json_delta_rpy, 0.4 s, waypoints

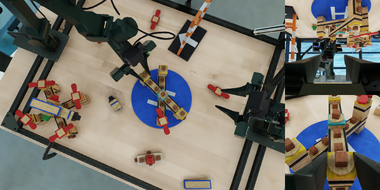R -1 -34 106, 36 78 -51, 91 -42 0, 30. L 1 223 198, 0 -88 -48, 100 0 0, 49. Camera 158 31 766, -14 -7 -99, -38 93 -1

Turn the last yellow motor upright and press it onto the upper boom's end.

{"right": {"position": {"x": -1.5, "y": 1.2, "z": -6.2}, "rotation": {"roll": -0.1, "pitch": -0.1, "yaw": 0.0}, "grip": 0.25}, "left": {"position": {"x": -0.2, "y": 0.0, "z": -0.1}, "rotation": {"roll": 0.0, "pitch": 0.0, "yaw": -0.1}}}
